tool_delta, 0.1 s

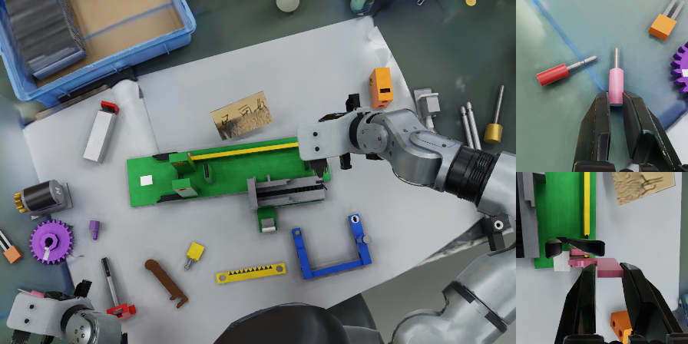R 105 722 195, -38 89 26, -13 -33 93, 19. L -351 811 -71, -73 64 23, 30 0 96, 11. Camera 824, 0 98 18, 100 0 0

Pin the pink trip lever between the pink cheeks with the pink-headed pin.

R500500500500500500481 L514502489499500500489
